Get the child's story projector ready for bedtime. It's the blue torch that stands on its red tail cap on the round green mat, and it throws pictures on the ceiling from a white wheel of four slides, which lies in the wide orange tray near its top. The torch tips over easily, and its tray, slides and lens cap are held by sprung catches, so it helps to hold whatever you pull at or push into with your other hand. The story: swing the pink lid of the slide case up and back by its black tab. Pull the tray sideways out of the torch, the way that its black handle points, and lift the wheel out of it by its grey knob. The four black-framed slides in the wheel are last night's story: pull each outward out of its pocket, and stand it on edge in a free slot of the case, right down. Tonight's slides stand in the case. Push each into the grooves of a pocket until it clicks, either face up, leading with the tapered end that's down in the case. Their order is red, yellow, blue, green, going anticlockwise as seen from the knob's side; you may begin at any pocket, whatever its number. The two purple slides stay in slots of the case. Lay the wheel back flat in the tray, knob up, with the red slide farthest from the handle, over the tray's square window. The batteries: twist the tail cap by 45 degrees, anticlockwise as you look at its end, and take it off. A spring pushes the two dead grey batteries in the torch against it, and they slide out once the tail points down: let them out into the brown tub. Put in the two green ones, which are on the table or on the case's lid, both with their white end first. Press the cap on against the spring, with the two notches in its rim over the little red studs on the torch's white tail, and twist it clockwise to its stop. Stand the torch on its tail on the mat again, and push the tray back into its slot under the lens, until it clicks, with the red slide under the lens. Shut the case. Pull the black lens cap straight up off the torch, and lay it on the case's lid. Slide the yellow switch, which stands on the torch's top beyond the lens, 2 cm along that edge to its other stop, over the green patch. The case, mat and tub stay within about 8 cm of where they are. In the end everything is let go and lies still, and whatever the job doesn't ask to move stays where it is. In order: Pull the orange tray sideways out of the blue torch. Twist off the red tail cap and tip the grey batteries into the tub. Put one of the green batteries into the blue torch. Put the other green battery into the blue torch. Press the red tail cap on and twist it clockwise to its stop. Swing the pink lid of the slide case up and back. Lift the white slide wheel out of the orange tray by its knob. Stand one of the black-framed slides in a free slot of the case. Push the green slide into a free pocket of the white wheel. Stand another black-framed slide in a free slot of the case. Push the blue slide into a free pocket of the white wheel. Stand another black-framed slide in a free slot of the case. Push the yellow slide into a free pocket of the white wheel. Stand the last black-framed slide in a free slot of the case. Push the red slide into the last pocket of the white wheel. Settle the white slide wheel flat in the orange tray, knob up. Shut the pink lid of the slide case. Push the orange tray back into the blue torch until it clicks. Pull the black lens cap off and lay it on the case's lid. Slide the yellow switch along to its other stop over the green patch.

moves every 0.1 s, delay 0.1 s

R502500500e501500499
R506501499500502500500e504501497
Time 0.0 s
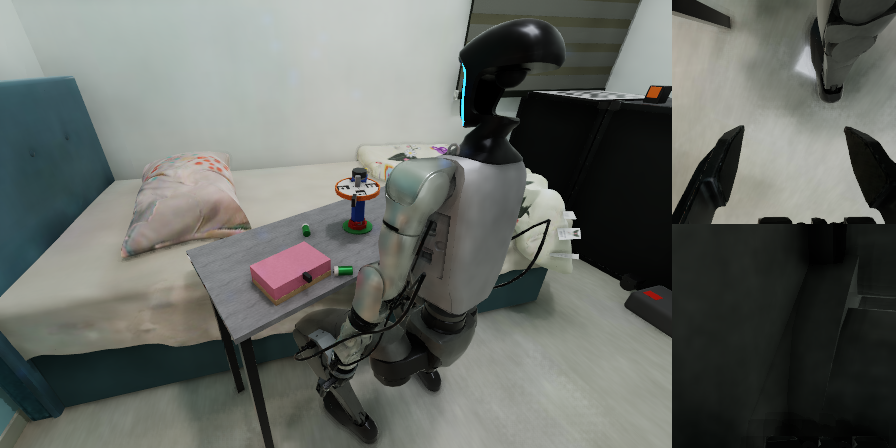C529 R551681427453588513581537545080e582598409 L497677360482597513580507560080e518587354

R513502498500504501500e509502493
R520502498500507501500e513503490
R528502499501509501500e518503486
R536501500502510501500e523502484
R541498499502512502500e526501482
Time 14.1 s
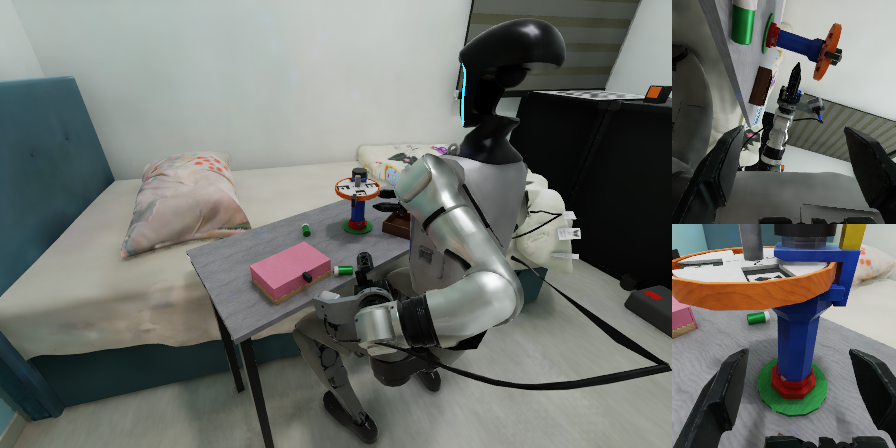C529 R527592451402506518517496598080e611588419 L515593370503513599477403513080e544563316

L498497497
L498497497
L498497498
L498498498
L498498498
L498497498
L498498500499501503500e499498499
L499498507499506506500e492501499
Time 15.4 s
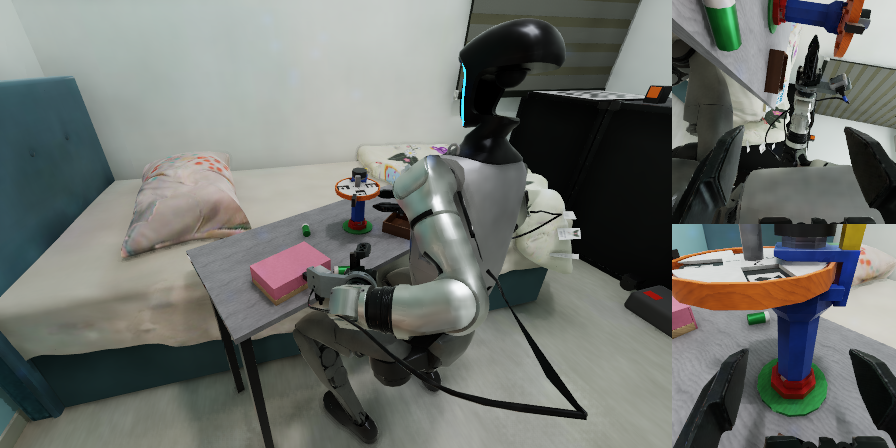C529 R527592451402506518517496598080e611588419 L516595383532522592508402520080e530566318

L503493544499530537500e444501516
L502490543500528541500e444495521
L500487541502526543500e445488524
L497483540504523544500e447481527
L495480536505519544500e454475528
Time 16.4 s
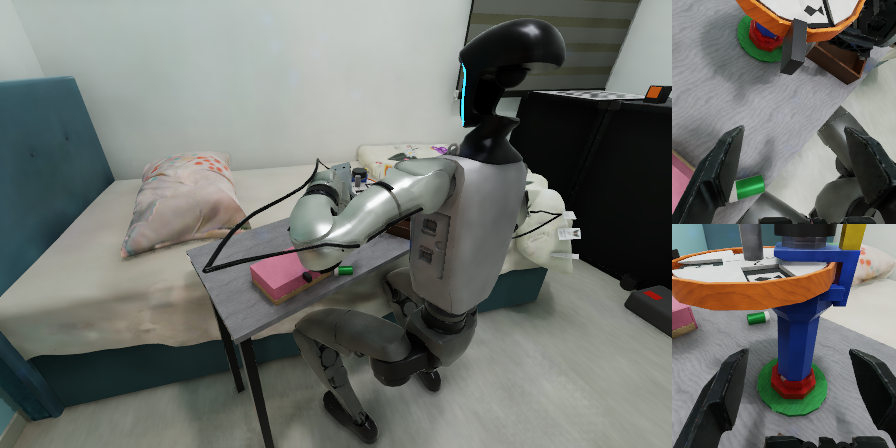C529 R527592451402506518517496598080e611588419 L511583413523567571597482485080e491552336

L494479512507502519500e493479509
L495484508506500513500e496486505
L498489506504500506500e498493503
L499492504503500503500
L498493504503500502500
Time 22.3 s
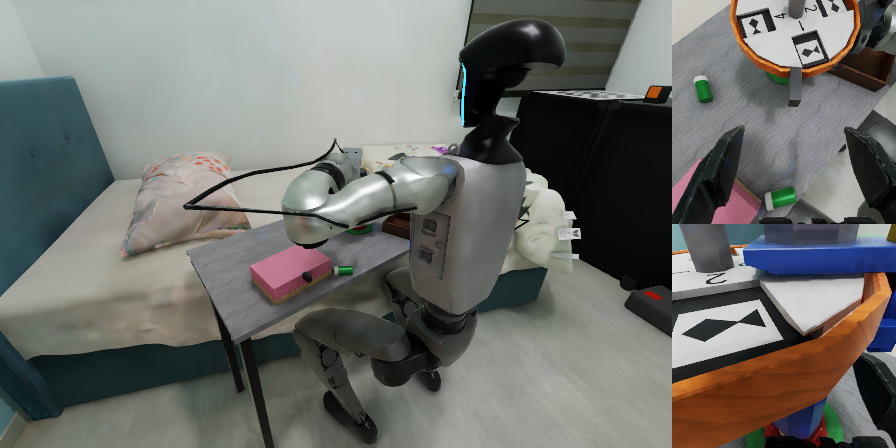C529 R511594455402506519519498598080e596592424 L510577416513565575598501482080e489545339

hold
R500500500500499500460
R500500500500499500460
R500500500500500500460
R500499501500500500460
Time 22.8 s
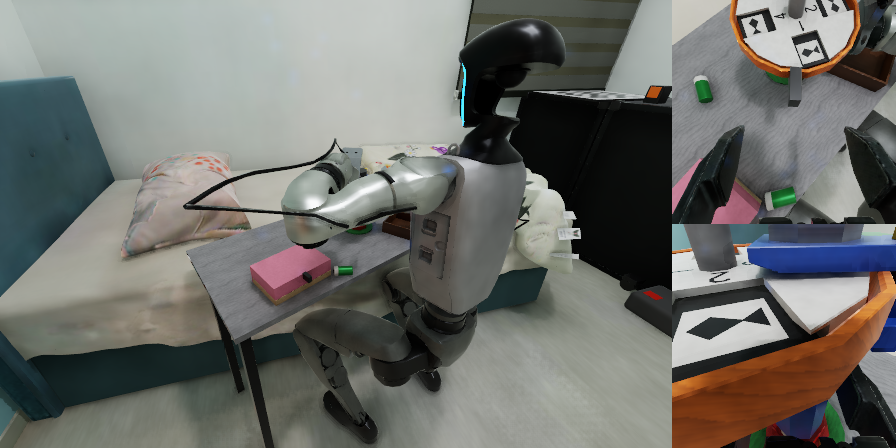C529 R511595455402506519519498598040e596592424 L510577416513565575598501482080e489545339

R500499501501500500461
R500499500500500500461
R500499500500500500461
hold
hold
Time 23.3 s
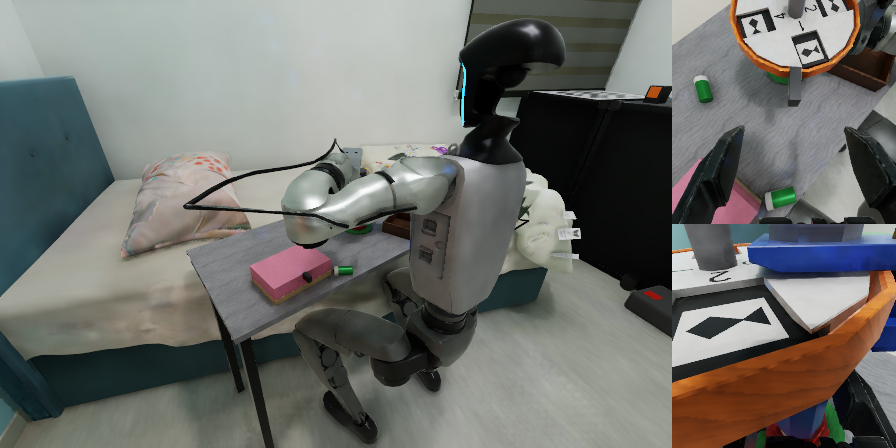C529 R511595455402507519519498598040e596592424 L509577416513565575598501482080e489545340

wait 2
L500500503e499503503
L499502512501498498500e496510512
L500507521501498497500e493518523
L503513527499498497500e493521532
L506516526497500500500e494518535
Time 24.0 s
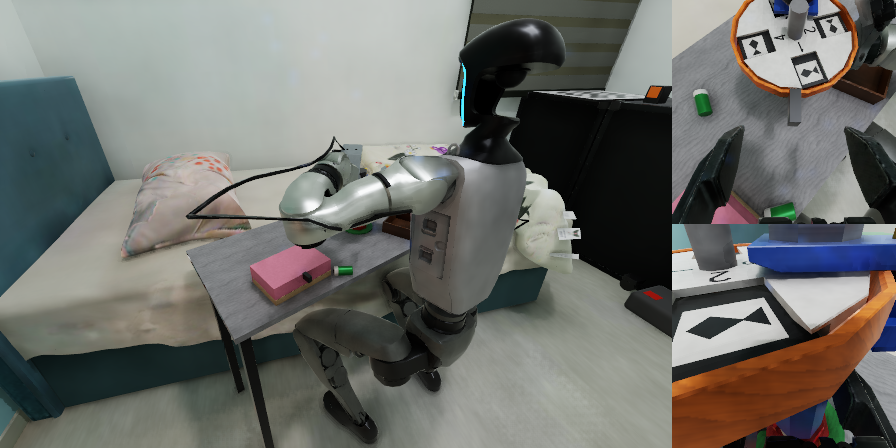C529 R511595455402507519519498598040e596592424 L511577423514561578598500482080e487549345

L505516518496501501500e497511527
L502514507496500501500e499506512
L499508501
L500503500
hold
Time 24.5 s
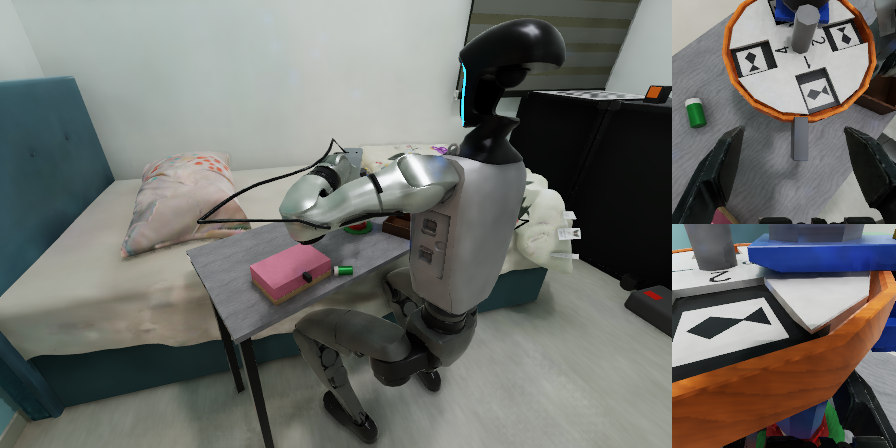C529 R511595455402507519519498598040e596592424 L511580428513564576599500483080e486552353

hold
hold
L501501500500501500460
L501501500500501500460
L501500500500500500460
L501500500500500500460
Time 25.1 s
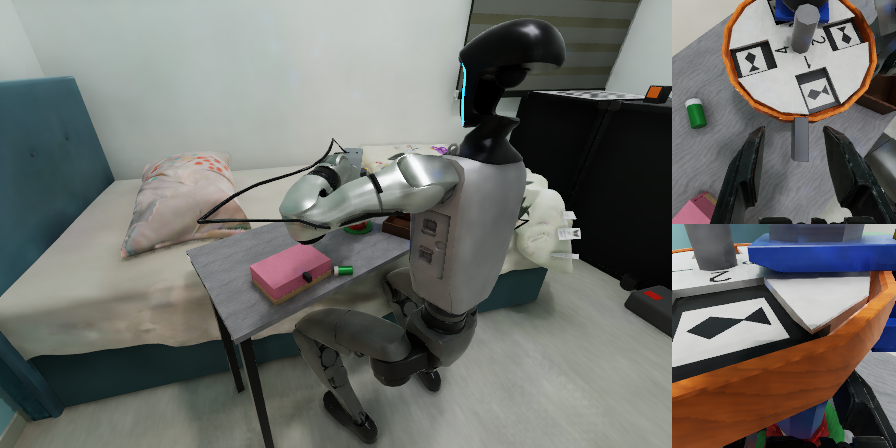C529 R511595455402507519519498598040e596592424 L511581428513564576598501483034e486552353

L501500500500500500466
L502500500500501500484
L499500500500500500491
L499500500500500500491
L499500500500499500491
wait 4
L498500497
L498500494
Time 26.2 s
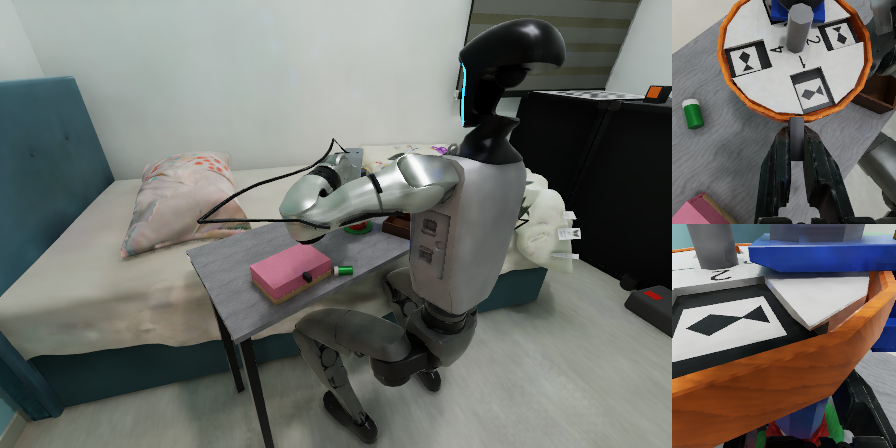C529 R511595455402507519518498598040e596592424 L512581428514564575598500482010e486552352

L497500492
L497500490
R501500504 L496500487
R501501505 L496501484
R502501508499504500490 L496502484
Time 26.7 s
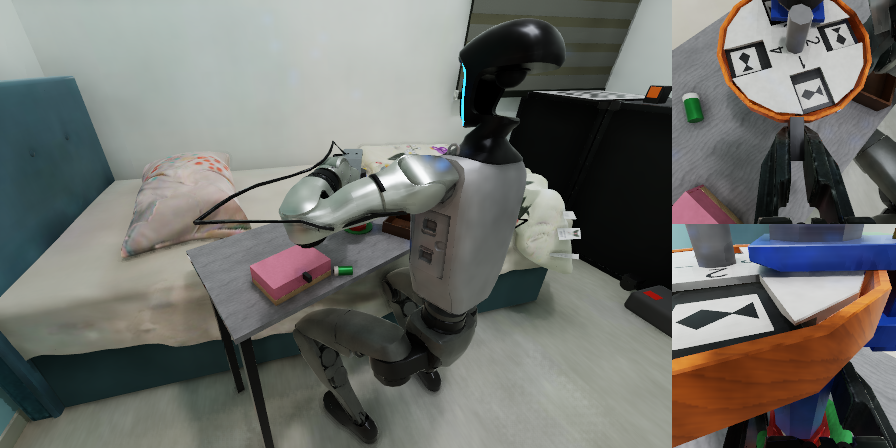C529 R510594451401506513513497599040e595592424 L511580424514563577599498483010e487551348

R503501512500505500490 L496502484499501502491
R505501515500507499490 L496502484498502503491
R506502517500507499490 L496503484498502503491
R507502519500508498490 L497505485497502503491
R507504521500509498490 L497506485496501503491
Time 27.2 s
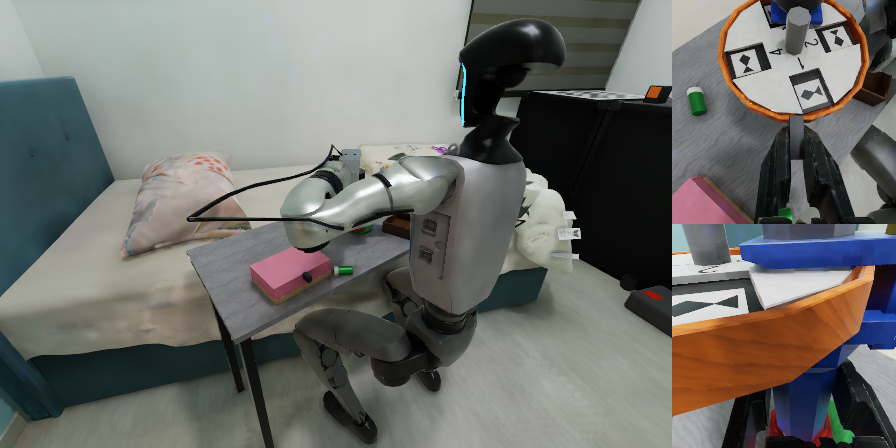C529 R509593448400504508508498600042e595592424 L510579420515560579599498483010e488548341

R508504523500510498490 L497507485496501503491
R507504521500509498490 L497507485496501502491
R500501499500499499461 L499501491
R500501498500499500461 L500501492
R500501497500499500461 L501500493
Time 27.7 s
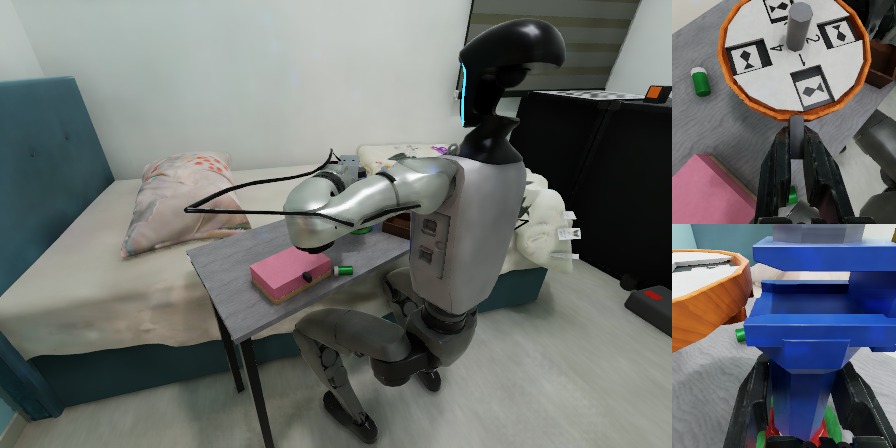C529 R511594455402506520520498598040e595592424 L508582413512566574599500484010e490545336

R500501498 L502496497
R499501498 L503495498502502500491
R499501498 L503496498
R499501497 L503497497
R499501497 L502497498
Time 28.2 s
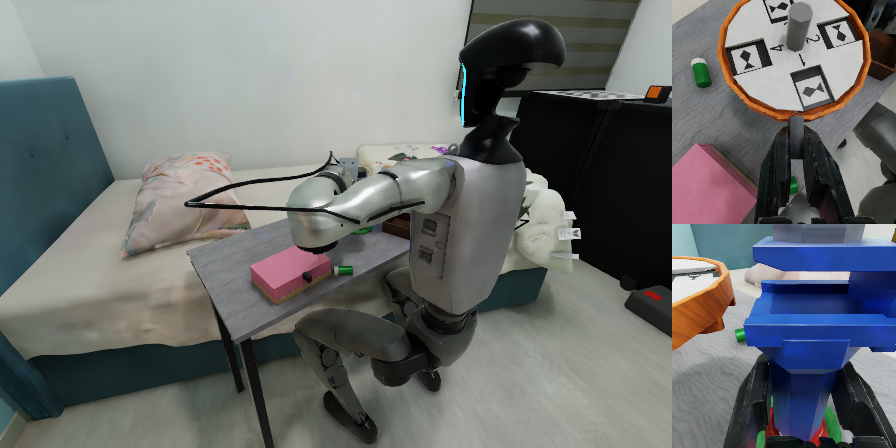C529 R511594455402506520520498598040e596592424 L508582411512566574599500484010e492543334

R499501497 L503497498
R499501497 L503497499
R499501497 L503497499
R499501497 L503497498
R499501497 L502497498
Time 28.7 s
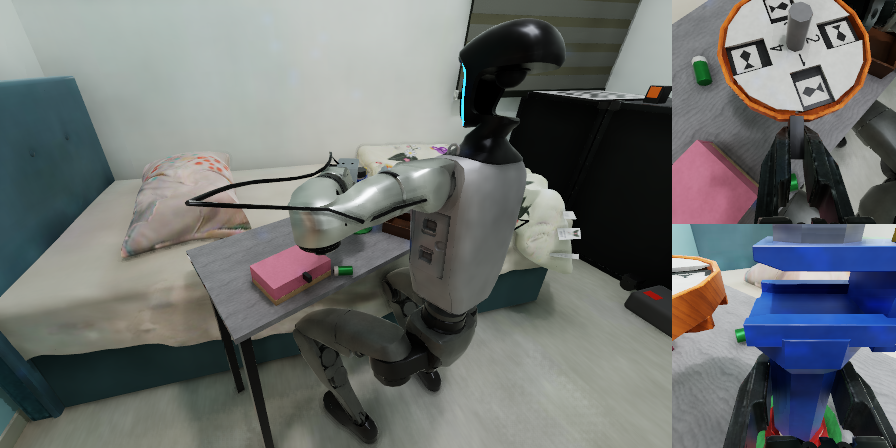C529 R511594455402506520520498598040e596592424 L508582410512566575599500484010e492543333

R499501497 L503497498
R499501497 L503497499
R499501498 L503498498
R499501498 L503497498
R499501498 L503497498
